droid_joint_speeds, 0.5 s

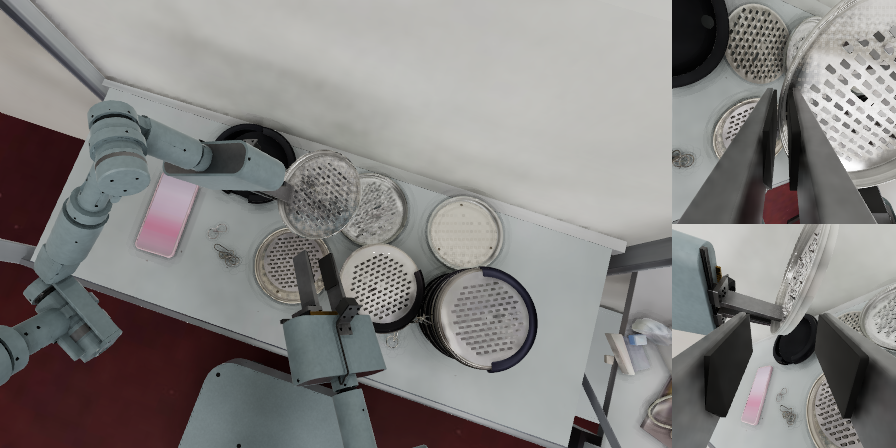R joints 132 -90 -120 -117 5 43 43, 419 9 199, 82 52 -24, 23 -68 -70, 44. L joints -158 -96 120 -108 -31 109 -58, 517 103 163, 13 -49 -86, 12 -85 51, 6. Camera 357 -43 914, 18 5 -98, 31 -95 0

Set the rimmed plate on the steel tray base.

[-0.03, 0.10, 0.13, 0.07, 0.52, -0.31, 0.27, 0.50, 0.05, 0.05, -0.12, -0.17, -0.11, 0.04, 0.05, 1.00]
